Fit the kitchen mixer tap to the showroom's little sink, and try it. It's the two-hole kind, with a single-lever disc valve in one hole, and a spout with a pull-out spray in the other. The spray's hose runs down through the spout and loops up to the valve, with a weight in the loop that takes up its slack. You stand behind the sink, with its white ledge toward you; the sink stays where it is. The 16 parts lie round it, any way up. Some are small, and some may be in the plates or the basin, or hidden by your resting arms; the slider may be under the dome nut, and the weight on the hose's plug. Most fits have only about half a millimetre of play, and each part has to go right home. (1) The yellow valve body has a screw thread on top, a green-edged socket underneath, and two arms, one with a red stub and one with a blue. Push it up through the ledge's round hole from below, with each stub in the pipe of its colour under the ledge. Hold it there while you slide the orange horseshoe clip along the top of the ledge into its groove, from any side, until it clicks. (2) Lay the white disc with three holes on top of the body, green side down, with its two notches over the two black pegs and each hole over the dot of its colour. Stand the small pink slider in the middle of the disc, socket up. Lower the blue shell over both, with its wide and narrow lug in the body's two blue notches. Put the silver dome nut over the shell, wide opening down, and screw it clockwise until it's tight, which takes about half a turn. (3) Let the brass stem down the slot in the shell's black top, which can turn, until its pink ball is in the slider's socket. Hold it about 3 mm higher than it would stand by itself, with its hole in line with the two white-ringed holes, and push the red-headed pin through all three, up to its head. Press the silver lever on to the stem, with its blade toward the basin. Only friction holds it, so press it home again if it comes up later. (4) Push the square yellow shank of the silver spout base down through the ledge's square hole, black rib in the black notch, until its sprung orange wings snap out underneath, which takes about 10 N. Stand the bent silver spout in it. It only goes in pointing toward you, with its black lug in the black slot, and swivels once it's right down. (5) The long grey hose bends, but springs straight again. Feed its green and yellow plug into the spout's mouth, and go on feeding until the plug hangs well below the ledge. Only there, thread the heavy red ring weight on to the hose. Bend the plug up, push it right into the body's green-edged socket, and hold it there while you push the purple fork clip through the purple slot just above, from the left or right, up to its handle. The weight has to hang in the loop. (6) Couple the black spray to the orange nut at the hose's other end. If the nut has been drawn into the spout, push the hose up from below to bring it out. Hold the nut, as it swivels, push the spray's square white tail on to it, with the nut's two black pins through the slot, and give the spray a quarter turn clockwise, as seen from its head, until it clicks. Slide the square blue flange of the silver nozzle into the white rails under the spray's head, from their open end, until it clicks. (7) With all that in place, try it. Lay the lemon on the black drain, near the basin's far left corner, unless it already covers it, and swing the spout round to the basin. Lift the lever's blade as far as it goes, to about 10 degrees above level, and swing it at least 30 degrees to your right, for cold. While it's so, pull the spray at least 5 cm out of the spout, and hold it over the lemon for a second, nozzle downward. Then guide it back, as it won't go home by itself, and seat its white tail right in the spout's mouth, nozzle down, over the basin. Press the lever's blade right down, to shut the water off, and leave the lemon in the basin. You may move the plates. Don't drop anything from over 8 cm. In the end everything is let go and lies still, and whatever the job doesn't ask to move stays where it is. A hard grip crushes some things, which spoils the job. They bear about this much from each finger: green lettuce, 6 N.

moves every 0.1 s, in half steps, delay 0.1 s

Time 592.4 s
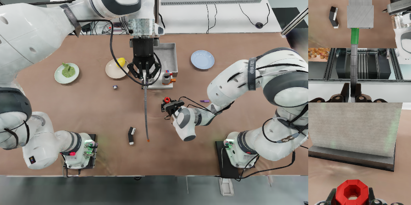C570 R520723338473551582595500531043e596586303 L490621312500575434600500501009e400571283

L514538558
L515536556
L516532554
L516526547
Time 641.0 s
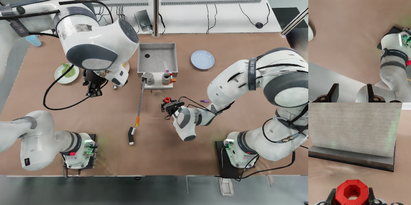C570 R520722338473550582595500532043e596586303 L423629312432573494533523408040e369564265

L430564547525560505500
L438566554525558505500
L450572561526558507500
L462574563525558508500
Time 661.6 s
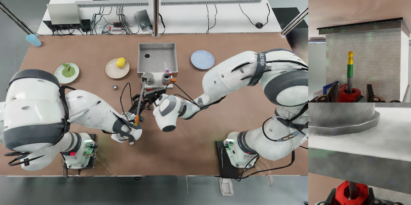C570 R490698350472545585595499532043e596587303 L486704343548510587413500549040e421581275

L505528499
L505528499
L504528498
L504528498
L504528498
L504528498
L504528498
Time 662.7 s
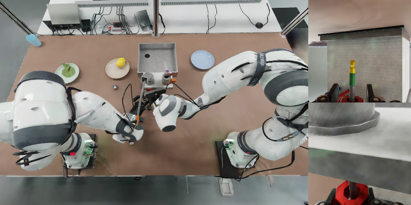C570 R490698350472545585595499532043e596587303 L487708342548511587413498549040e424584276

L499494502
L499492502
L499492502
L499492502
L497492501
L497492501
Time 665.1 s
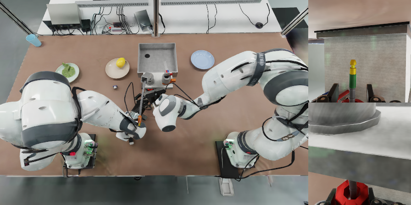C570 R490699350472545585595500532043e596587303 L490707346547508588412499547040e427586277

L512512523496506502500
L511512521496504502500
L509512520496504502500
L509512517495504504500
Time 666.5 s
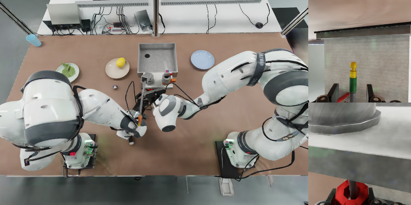C570 R490699350472545585595500532043e596587303 L491708348548509588412499548040e427586278

L504506509
L505506508
L505506508
L505506508
L505506508
L502504508
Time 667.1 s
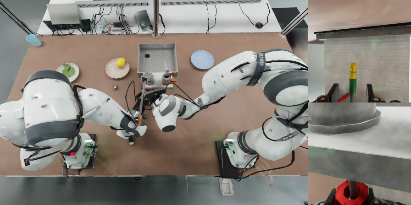C570 R490699350472545585595500532043e596587303 L491708349548509587412499548040e427586278

L501502505
hold
hold
hold
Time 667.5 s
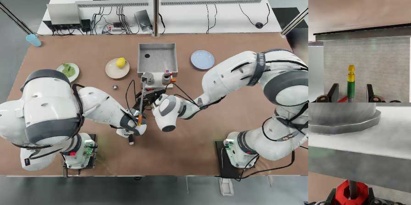C570 R490699350472545585595500532043e596587303 L491709350548510587413499549040e427586279

hold
L501500498500500500460
L501500498500500500460
L501500498500500500462
L501500498500500500477
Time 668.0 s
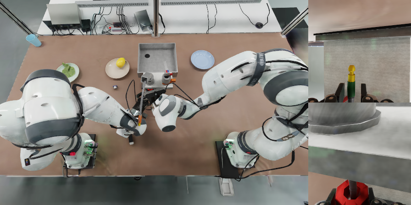C570 R490699350472545585595500532043e596587303 L491709350549510587413499549017e427586279

L501500498500500500490
L501500498500500500490
L501500498500500500490
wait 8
R500504500
R500508500
R500510500
R500512500
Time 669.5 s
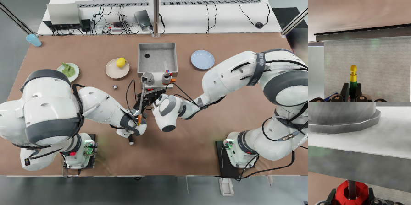C570 R490699350472545585595499531043e596587303 L492709350549510587413499549010e427586279

R498510499
R498510499
R498508499
R498508499
R498508499
R498508499
R498508499
R498508499
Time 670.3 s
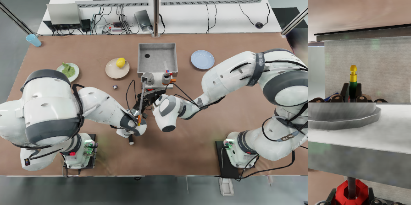C570 R490699350472545585595499532043e595587303 L492709350549510587413499549010e427586279

R498506499
hold
hold
hold
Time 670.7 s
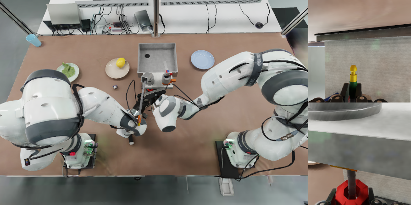C570 R490700350472545585595498532043e595588304 L492709350549510587413499549010e427586279

hold
R499498502501502503516
R499500502501502503516
R500500500501500503516
R501502498499500502511
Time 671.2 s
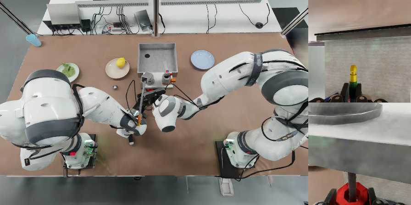C570 R490700351472544585595499532052e595588304 L492709349549511587413499549010e427587279

R504508498 L501492503
R505510496 L502488504
R505510496 L502488504
R508510495 L502488504
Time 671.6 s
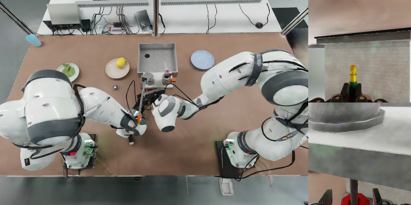C570 R489699351472544585595499532058e595588304 L491710349549511587413499549010e427587279

R508512495 L502488504
R508512495 L502488504
R508512495 L502488504
R508512495 L502488504
R508512495 L501488503
R508512495 L499490502
R508512495 L497490501
R508510495 L497492501
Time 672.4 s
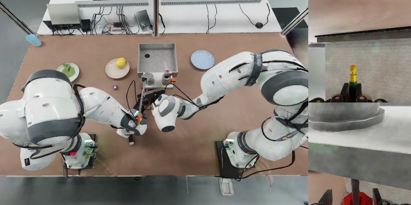C570 R489699351472544585595500532058e595588304 L492710349549511587413499549010e427587279

R507506497 L497492501
R504504498 L497492501
L497492501
L497492501
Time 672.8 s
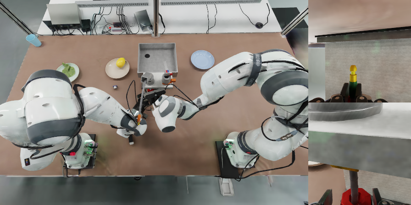C570 R490700350472544585595500532058e595588304 L492710349549511587413499549010e427587279

L497492501
L497494501
L496494500
L496496500
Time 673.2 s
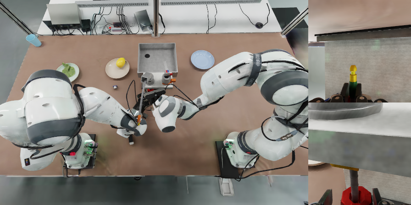C570 R490701350472545585595500532058e595588304 L492709350549510587413499549010e427587279

L496496500
L497496498
R502496501 L497496498
R502496501 L497496498
R502496501 L497496498
R502496501 L497496498
R502496501 L497496498
R502496501 L497496498
R502496501 L497496498
R502496501 L497496498
L497496498
R500496500 L497498498
L497498498
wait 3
R507490481
R514480462
R542476450
R569476448
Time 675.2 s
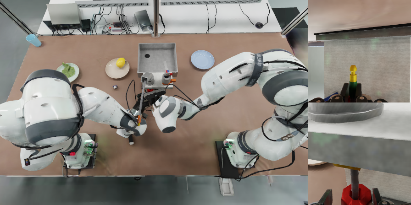C570 R490700348471545584595500532058e596587303 L491708350548510587413499549010e427586279

R592476452
R580480468
R586484477
R589490484498502499500
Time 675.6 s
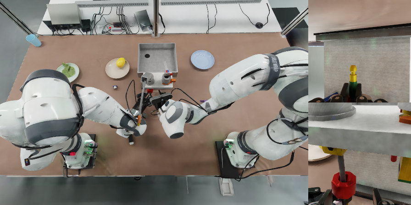C570 R499697341471545584595500533058e600581297 L491708350548510587413499549010e427586279

R598494484
R582492488
R583494494492498493500
R585498498487494490500
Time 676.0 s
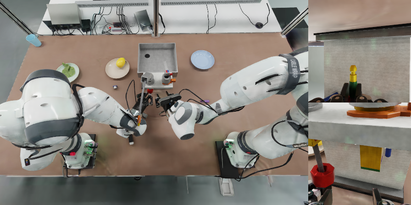C570 R510698340471547584595500533058e605575292 L491708350548510587413499549010e427586279

R588500504482492487500
R596502515475488483500
R594504522471484478500
R565496520481486481500
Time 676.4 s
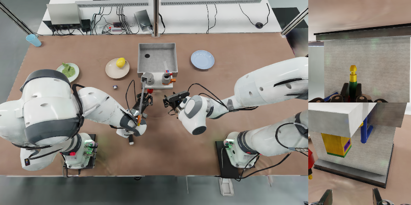C570 R525702339472561574593499537058e613570283 L491708350548510587413499549010e427586279

R559496526482484480500
R557506522476480478500
R564516525469478474500
R575518534465478472500
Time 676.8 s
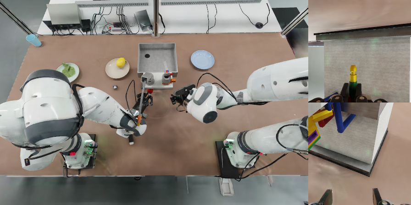C570 R536704342473574562590495544058e619567278 L491708350548510587413499549010e427586279

R579520536463480473500
R565518527468480476500
R549516523474482482500
R538518514477484484500
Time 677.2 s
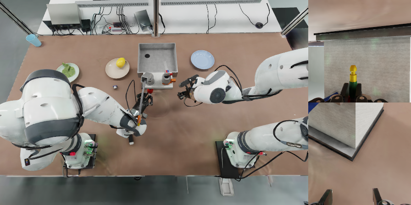C570 R548707347479587544585493552058e622567281 L491708350548510587413499549010e427586279

R536518510480486486500
R551524512474482482500
R567528517467478478500
R583530522461476472500
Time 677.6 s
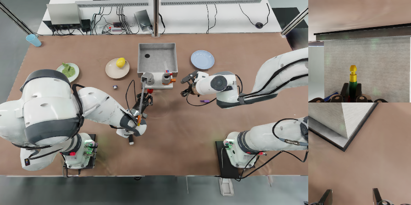C570 R554709349484593533582494557058e624567282 L491708350548510587413499549010e427586279

R600536523455470471500
R617540519450464467500
R598536508454466475500
R589532500461458488500e511504521
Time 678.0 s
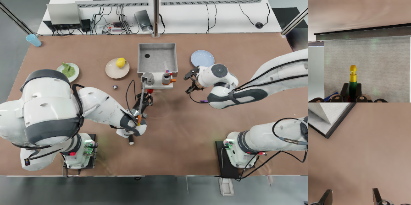C570 R566713354493598519577493563058e624567282 L491708350548510587413499549010e427586279

R574530493470452503500
R553526485483448517500
R542526474493450526500
R534524467502450532500
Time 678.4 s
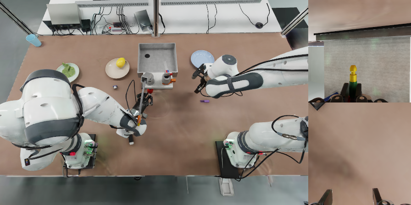C570 R579716355489599505564503577058e626567283 L491708350548510587413499549010e427586279

R532520466507450535500
R535516465511448537500
R537512466514446539500
R536510468514444543500
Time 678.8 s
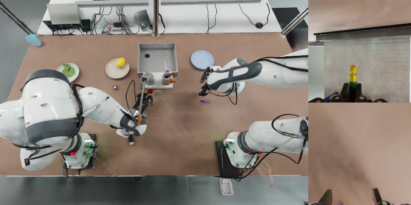C570 R584719352476597503550510586058e626567283 L491708350548510587413499549010e427586279

R532508466512442547500
R531506467512442549500
R528504473513446552500
R523502477512450549500
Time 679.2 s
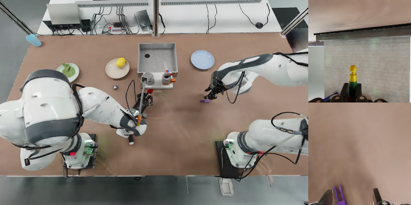C570 R593722347458591500524511596058e629567284 L491708350549510587413499549010e427586279

R516504477511454548500
R508508479510454546500
R503512479508456542500
R499512486504464535500
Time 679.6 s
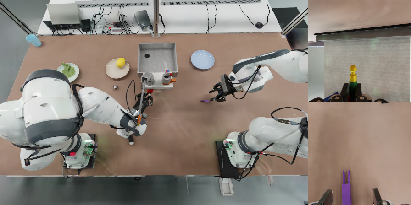C570 R601722343441581495502507600058e635567287 L491708350549510587413499549010e427586279

R494510494504468533500
R492508498504470528500
R491508499502472527500
R491506499502476524500
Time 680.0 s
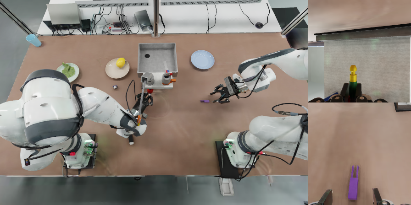C570 R604723340434574489488504599058e642569293 L491708349549510587413499549010e427586279

R493506500503478523500
R494504499503478523500
R494504499503478523500
R492502498502480520500
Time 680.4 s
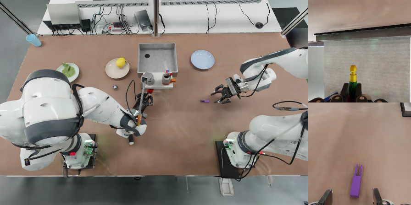C570 R605724339430570485481502598058e646571297 L491708349549510587413499549010e427586279

R490502501501484517500
R487502502501488514500
R486502501502490513500
R486500501500490512500
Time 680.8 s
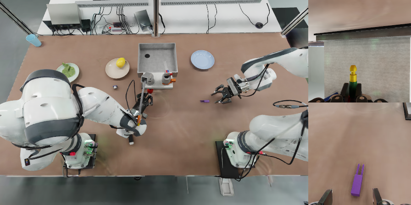C570 R606724339429568483478501598058e648572298 L491708349549510587413499549010e427586279

R486500501500490512500
R486500501500490512500
R486500501500490512500
R486500501500490512500
R486500501500490512500
R486500501500490512500
R489502503501492510500
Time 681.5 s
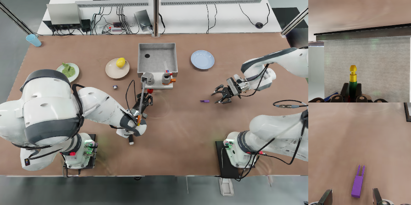C570 R605724339428567482476500597058e648573299 L491708349549510587413499549010e427586279

R493502503500496507500
R496502502
hold
hold
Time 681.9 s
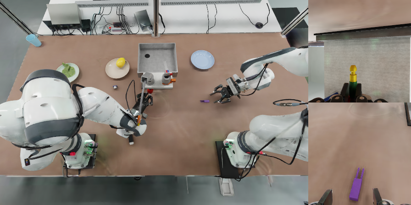C570 R604724340426564481475500597058e650574301 L491708349549510587413499549010e427586279

hold
R499496497
hold
R495506497500498500480
R490514497500500500480
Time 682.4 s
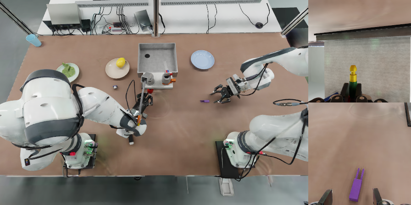C570 R604724340426564481474499597058e650575302 L491708349549510587413499549010e427586279

R484524495500500500481
R481530496500500500495
R481530500
R480530502
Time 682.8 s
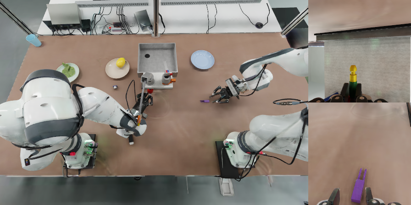C570 R603726338425563479473500596038e651576303 L491708349549510587413499549010e427586279

R481526505e524516519
R481522508e523514512
R483518506
R488516504
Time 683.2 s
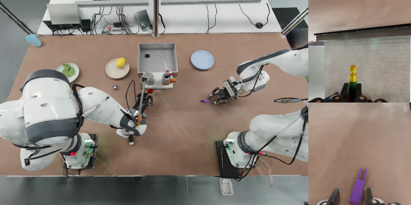C570 R601729338425563479473499596038e654578306 L492708349549510587413499549010e427586279

R491516504
R491516504e525512505
R491514504e528512503
R492512502
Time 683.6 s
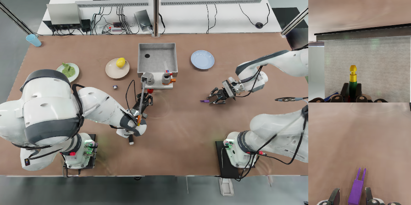C570 R600731338425563479473499596038e656579307 L492708349549510587413499549010e427586279

R496510500
R498510499499504495500
R498508499499502495500
R498506499499502495500
